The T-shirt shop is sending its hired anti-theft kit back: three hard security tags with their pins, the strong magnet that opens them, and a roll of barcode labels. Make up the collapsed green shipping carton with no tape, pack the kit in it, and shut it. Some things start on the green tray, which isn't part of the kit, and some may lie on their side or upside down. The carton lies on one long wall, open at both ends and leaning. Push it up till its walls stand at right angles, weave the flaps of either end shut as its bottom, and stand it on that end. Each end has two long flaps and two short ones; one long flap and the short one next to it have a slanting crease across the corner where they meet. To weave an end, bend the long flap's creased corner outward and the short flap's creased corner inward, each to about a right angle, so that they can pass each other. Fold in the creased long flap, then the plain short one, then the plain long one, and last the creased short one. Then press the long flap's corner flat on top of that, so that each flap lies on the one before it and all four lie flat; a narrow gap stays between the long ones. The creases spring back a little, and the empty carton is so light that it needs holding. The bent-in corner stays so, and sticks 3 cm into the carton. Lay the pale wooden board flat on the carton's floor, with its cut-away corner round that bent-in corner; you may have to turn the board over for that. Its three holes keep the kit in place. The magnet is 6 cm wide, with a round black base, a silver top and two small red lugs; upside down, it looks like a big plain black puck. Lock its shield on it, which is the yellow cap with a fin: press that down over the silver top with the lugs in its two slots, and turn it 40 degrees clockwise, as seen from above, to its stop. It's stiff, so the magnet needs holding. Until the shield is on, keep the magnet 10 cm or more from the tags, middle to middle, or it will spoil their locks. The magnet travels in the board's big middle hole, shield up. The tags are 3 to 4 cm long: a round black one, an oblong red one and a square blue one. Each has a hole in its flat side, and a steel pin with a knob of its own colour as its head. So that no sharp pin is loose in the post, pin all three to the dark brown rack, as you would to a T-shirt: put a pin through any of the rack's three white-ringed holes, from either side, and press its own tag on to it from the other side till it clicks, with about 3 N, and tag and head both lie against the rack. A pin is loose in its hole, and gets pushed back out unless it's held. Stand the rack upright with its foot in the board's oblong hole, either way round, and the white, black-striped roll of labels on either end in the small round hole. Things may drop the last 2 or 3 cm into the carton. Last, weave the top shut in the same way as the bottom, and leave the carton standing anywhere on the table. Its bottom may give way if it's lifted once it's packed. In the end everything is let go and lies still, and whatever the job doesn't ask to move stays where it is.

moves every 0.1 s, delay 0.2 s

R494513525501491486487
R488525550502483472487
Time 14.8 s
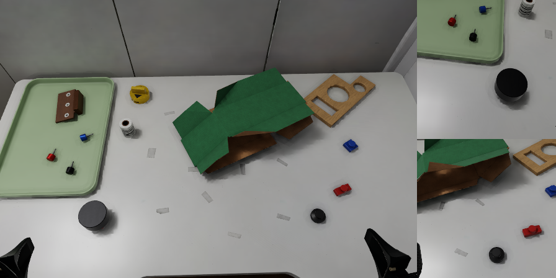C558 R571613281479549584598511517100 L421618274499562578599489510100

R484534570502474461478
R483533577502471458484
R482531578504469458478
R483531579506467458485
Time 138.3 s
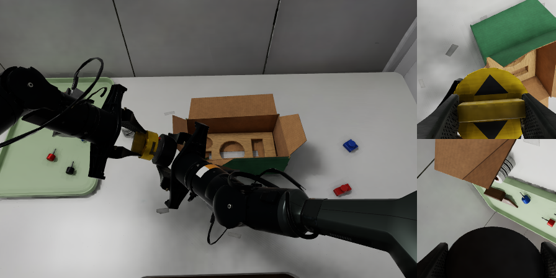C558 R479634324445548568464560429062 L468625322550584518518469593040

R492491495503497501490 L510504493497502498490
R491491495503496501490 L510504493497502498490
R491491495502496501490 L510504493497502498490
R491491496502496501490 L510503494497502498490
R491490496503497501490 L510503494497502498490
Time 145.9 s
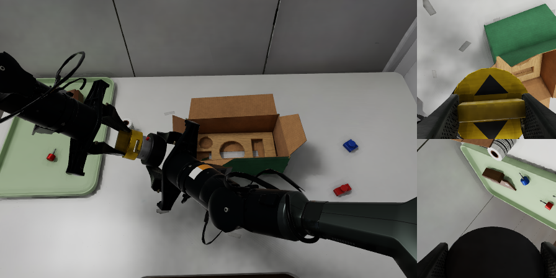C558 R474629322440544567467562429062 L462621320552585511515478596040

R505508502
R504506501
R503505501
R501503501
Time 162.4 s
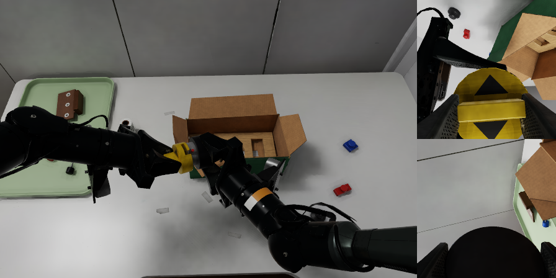C558 R498625322443518580496597475062 L486622312580559513459537583040

R484492490502494502490 L509498499
R484492490502494502490 L509498499
R484492490502494502490 L509498499
R484492490502494502490 L508498499
R484492490502494502490 L508498499
R484492490502494502490 L509498499
R484492490502494502490 L509498499
R484492490502494502490 L508498499
R484492490502494502490 L503497497501500499490
R484492490502494502490 L497497496501499500490
R484492490502494502490 L492497495500498501490
R484492491502494502490 L488497494500497502490
R486493492501495501490 L490499497
R490495495501496501490 L493501500
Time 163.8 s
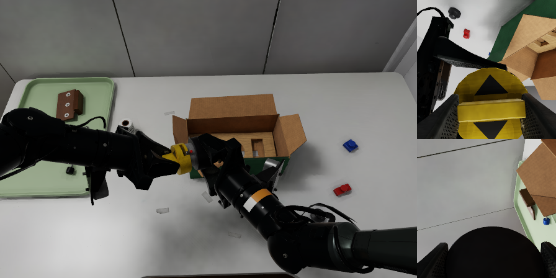C558 R496625320441517579496597476062 L484621310579559514458537582040

R494497497 L496503502
L497504503501500500490
L498504504502502499490
L500505504502504497490
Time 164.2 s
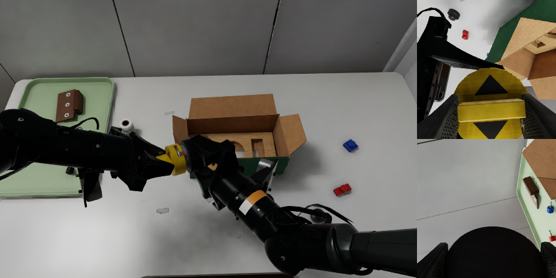C558 R494623319438515577495597477062 L483620310579560514457537582040

R501501501 L504505505502504497490
R502500501 L507504506501503497490
R502499501 L506503505
R502499502 L507502505
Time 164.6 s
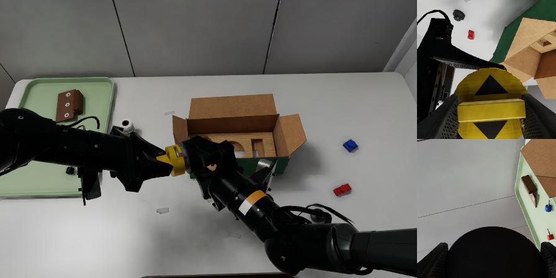C558 R493624318437516576497597476062 L483621310581557510463537585040

R502499502 L508501505500499499490
R502499502 L508501505
R502499501 L509501504500500499490
L510501503
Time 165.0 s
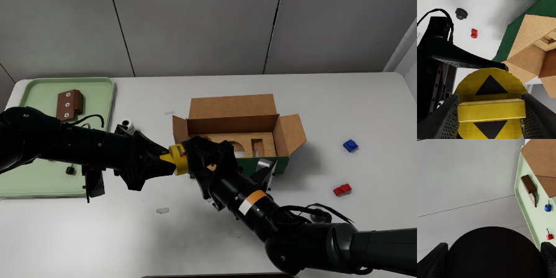C558 R493624319437516576496597476062 L484621311582556510464537586040

L509501503
R499499499 L507501502
R498498498 L506500501
R497498498 L506500501
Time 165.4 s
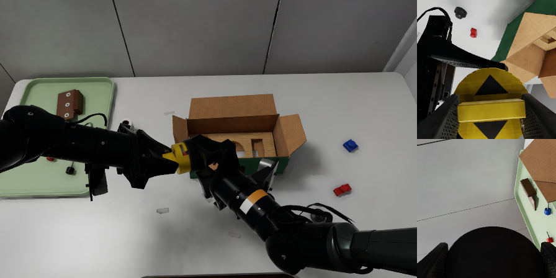C558 R494624319438517577496597476062 L485622312582556510464537586040

R497498498 L506500501
R497498498 L506500501
R497498498 L506500501
R497498498 L506500501
R498498498 L506500501
R497498498 L506500501
R497498498 L506500501
R497498498 L506500501
R497498498 L506500501
R497498498 L504500501508499503490
R497498498 L502501501515499506490
R497498498 L502501501521500508490
R497499497 L501501500525502509490
R496500497 L501501500526504510490
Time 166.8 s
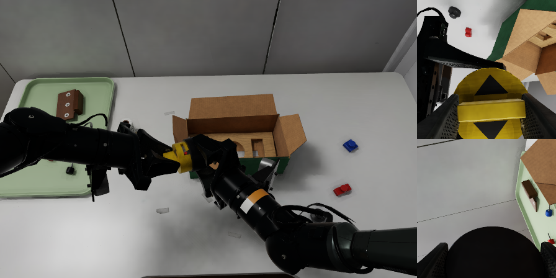C558 R495624320439516578496597477062 L486621312580558516461528588040

R496499497 L501501500527505510490
R497500498 L501501500526505510490
R497500498 L501501500526505509490
R497500498 L501501499526505509490
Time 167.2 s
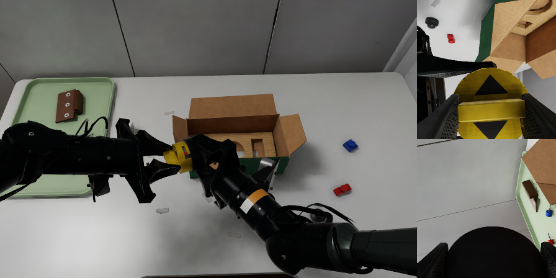C558 R495624320439516577496597477062 L485621312574561529463501593040

R497500498 L501501499526505509490
R497499498 L501501499527505510490
R497499498 L501501499526505510490
R497499498 L501501499518504507490
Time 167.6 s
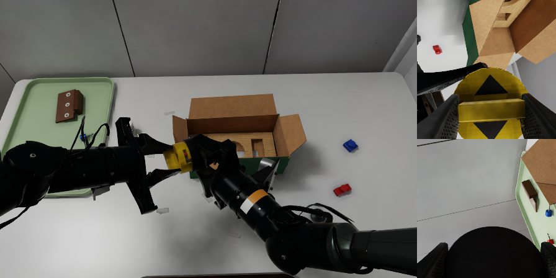C558 R495624320439516577497597477062 L485622312570558542468474591040

R497499498 L502500498511503504490
R497499498 L502500498506502503490
R497499498 L502500498505503504490
R497499498 L502500498505503504490
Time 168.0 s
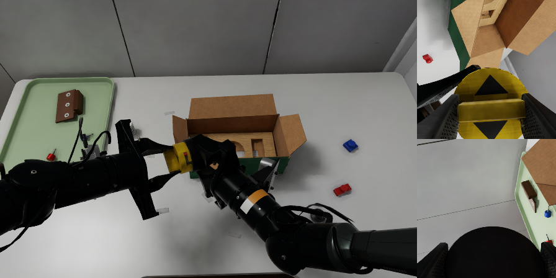C558 R495624320439516577498598478062 L485622312568555548469462587040

R497499498 L502500498505504503490
R497499498 L502500499505504503490
R497499498 L502500498505504504490
R497500498 L501500498505504504490
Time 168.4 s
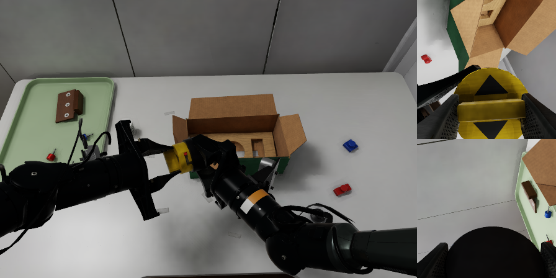C558 R495624320439516577498598479062 L485622312568555549468462587040

R497499498498499502490 L501500498504504504490
R497499498498499502490 L502500498504504503490
R497499498 L502500499504504503490
R497499498 L502500499505504504490
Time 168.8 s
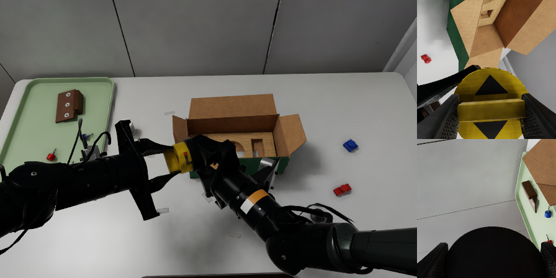C558 R495624319439516577498598478062 L485622312568555549468462587040

R497499499 L502500498505504504490
R499500499499500501527 L501501498502502502490
R500501499500500500527 L500502498499500500490
R504503501500501499519 L500502499
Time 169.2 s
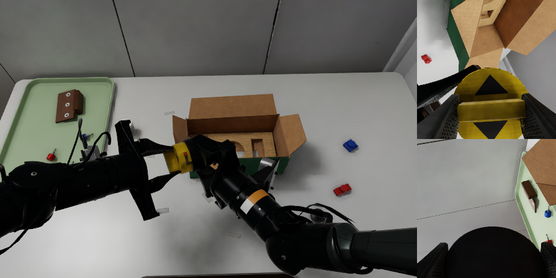C558 R493623319437515576497598479069 L485622312568555548469462587040

R514512508498505496500
R524512498497505496500
R533511486497505496500
R543510480497506496500 L509501508507511513490
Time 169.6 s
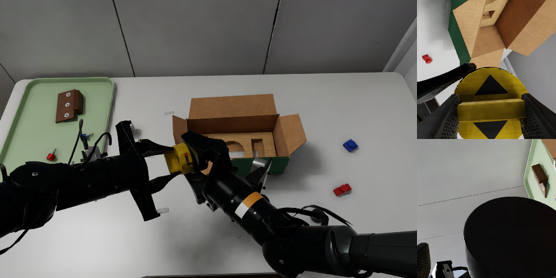C558 R490620316434511574495598481088 L486622312568556548468464588040

R538512490497507496500 L509502512508511515490
R541515494496508495500 L517500521514520526490
R555525498501504476500 L525495526519527532490
R571532499506500457500 L532491532523533538490
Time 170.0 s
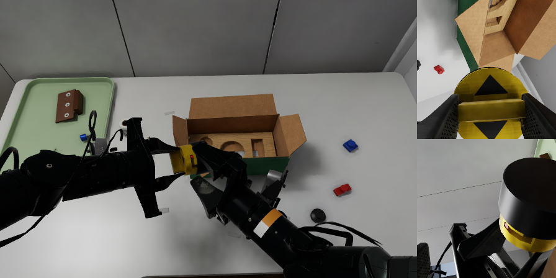C558 R496614308432505573491598484088 L488625314565564542485457589040

R579538504511497442500 L532491535525536541490
R578543503512494436500 L530492537525535541490
R575545500511491435500 L530492537525535540490
R572545497509490436500 L531492537526535539490
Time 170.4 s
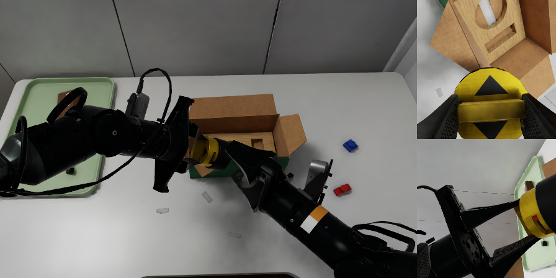C558 R516611309435518574532595505088 L498627322546583531543449574040

R568543495505488437500 L531493537526536539490
R565538494502487439500 L532494538526537539490
R563535493495484443500 L532496538526538539490
R560534490489482446500 L532498539526538540490
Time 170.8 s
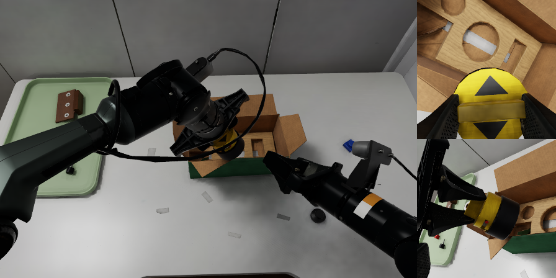C558 R537615311447542574580552528088 L508630333519592535587468538040

R553532487481478453500 L521512528518526527490
R550530485475476459500 L510525517511514514490
R533530485477482474500 L502535510506505504490
R516528484481490488500 L503539509505502500490
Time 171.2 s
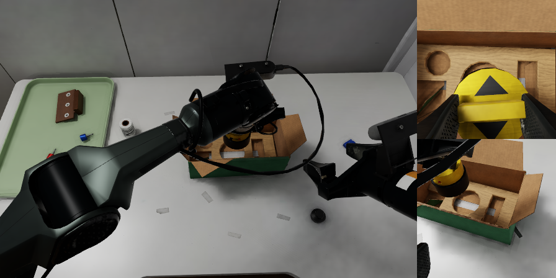C558 R556616313466569565589501546088 L515639341500590545600498504040

R503526485486497499500 L505540509505501499490
R499523486488500503500 L505540510505501498490
R498522487488500504500 L505521509506501498490
R498522487488501504500 L506503509506502497490
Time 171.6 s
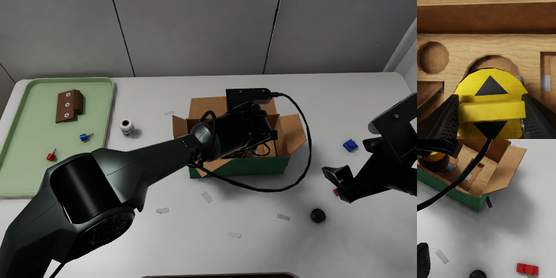C558 R560617312471576558584492553088 L514657341497590544600502504040

R497519488490501504500 L505497507504502498490
R497513491493501503500 L503497505503502499490
R498507495496501502500 L503497505503502499490
R499503499 L503497505503502499490
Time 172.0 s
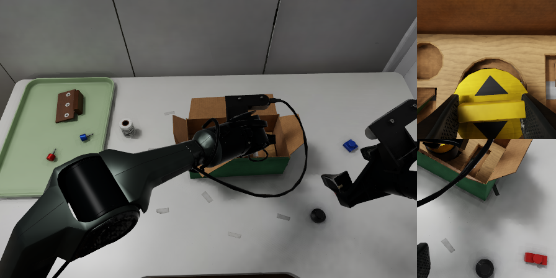C558 R560622309470581551584497554088 L514658342498589546600500504040

L503497504503502499490
L502498503
L501498502
L500498501
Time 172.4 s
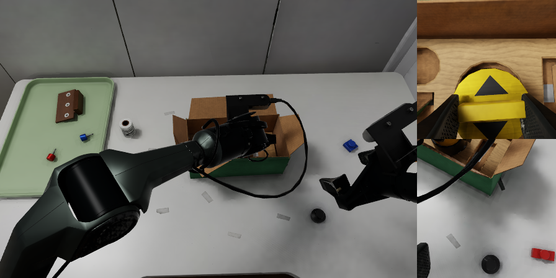C558 R560623309470581550584499554088 L515658343499588548600499502040

L500498500
hold
hold
hold
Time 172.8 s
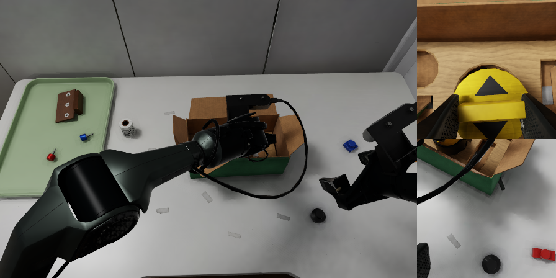C558 R560623309470581550585499553088 L515658343500587549600499502040

hold
L499495502
L499492504500501500490
L499494504
L499495504
L500497503
L500499502
L500501503
L500502503
L500505502
L500508502
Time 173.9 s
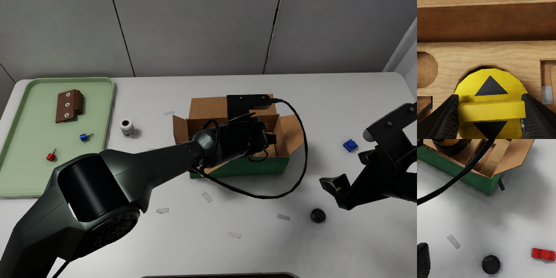C558 R560623309470581550585499553088 L515658344500587549600499501040

L500508502
L499508502
L498508501
L498508501
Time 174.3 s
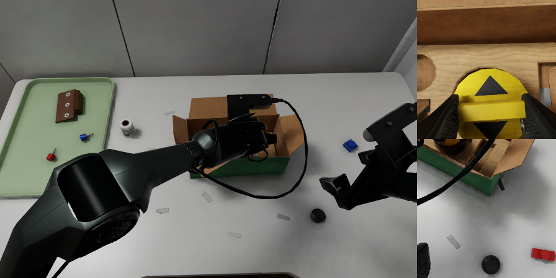C558 R560623309470581550585499553088 L516658344501587549600499501040

L499507501
L499507501
L499507501
L499507501
L499506500
hold
L501494499
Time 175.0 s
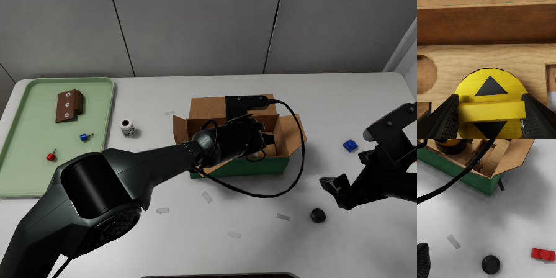C558 R560623309470581550585499553088 L515661345500587549600499501040

L501494499
L501495499
L500495499
L500495499
L500496499
L500496499
L501496499
L501497499
L501497500500501500517
L501497500500501500517
L501498500500501500512
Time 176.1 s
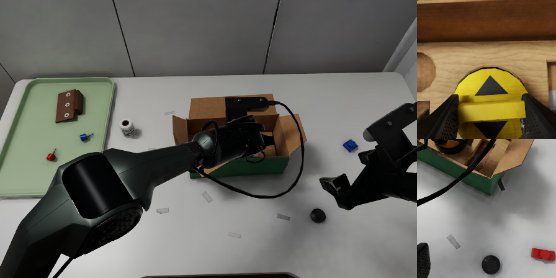C558 R560623309470581550585499553088 L515661344500587549600499501044

L499505499
L498509498
L498509498
L498508499
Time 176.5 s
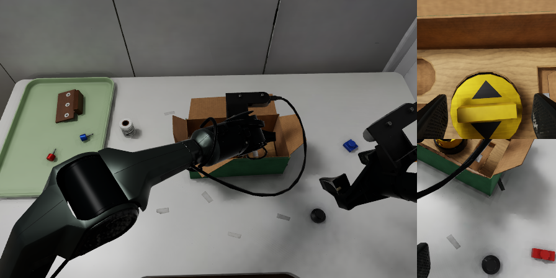C558 R560623309470581550585499553088 L515658345502587550600498501056

L498508499
L498494499
L498479500
L497469501
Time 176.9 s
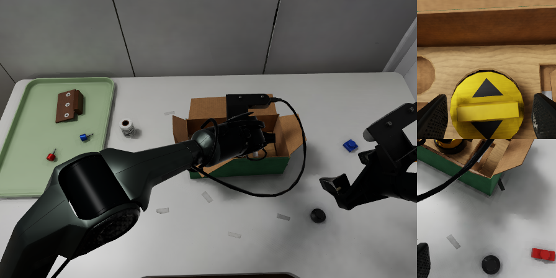C558 R560623309470581550585499553088 L515659345501587549600499500056

L496463502
L477459508496485492500
L459459515491471487500
L441461520487460483500
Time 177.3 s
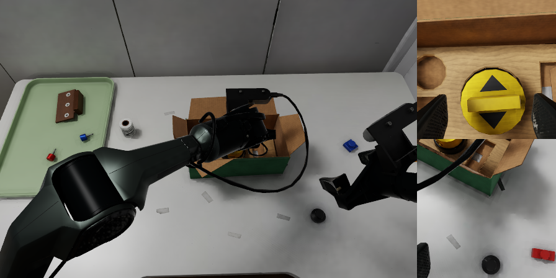C558 R560623309470581550585499553088 L514651344500588547600500501056

L431463523485455481500
L430467523485454481500
L433471521485454481500
L437494519486456482500
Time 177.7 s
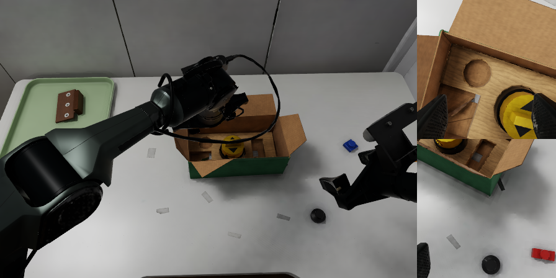C558 R560623309470581550585499553088 L494641349498595532587486547056

L439515518486458482500
L440530518487459483500
L441537519487459483500
L443538520487458482500
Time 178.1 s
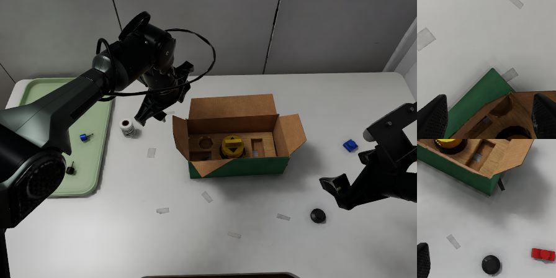C558 R560623309470581550585499553088 L473643354504599516552484584056

L442541521487458483500
L442542520487459483500
L442543520487459483500
L461529514491472488500
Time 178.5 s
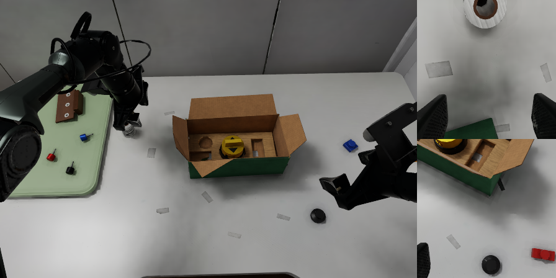C558 R560623309470581550585499553088 L454655360517598507507492599056

L480515508495484494500
L495503504499494498500
L502497504
L502497504
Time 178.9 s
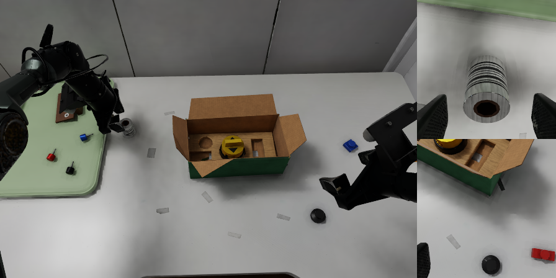C558 R560623309470581550585499553088 L444663362525597503483501599056

L501498503
L501498502
hold
hold
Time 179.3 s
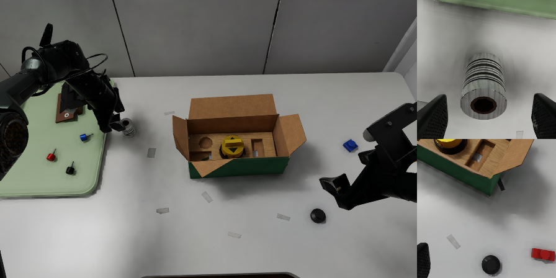C558 R560623309470581550585499553088 L444663362525597504482501598056

hold
L502505498
L504511496
L505516496
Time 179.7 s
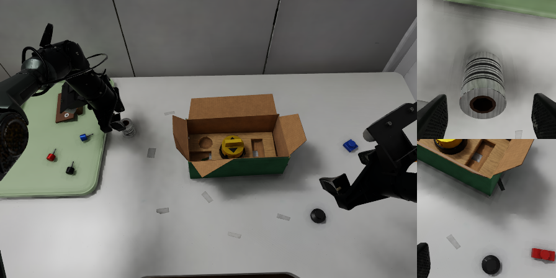C558 R560623309470581550585499553088 L444663363525597505481500598056

L505517496
L504517498
L503517497
L502515496
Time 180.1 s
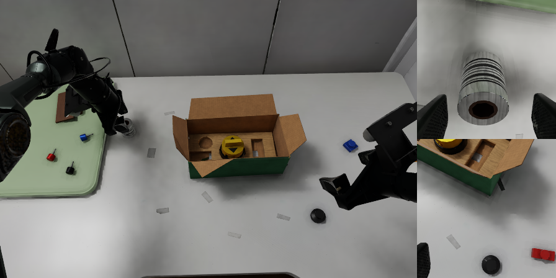C558 R560623309470581550585499553088 L446666363525597506481499598056

L502514496498501500488
L502514496498501500488
L502514496498501500494
L502515496
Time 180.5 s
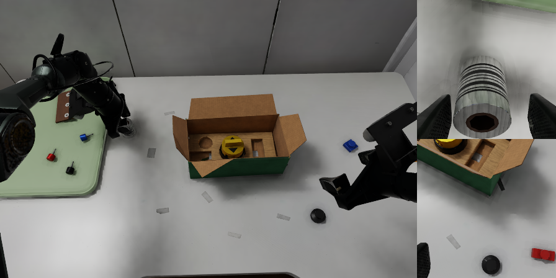C558 R560623309470581550585499553088 L447669363525597506480499598045

L501512496
L500509496499501501478
L499507496499501501478
L499506496499501501488
